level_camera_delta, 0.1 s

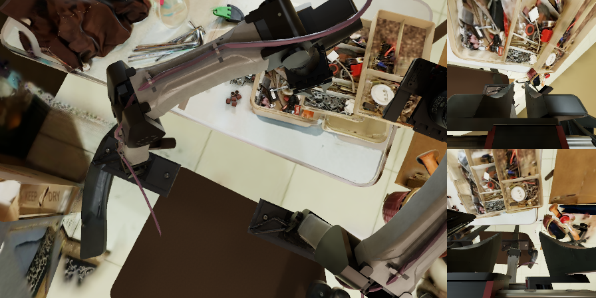R 338 537 140, 19 88 44, 92 -1 -38, 87. L 192 616 223, 44 89 14, 88 -45 15, 25. Camera 853, 0 99 15, 100 0 0

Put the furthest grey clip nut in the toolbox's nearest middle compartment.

R500500500500500500500 L491496497501500499499
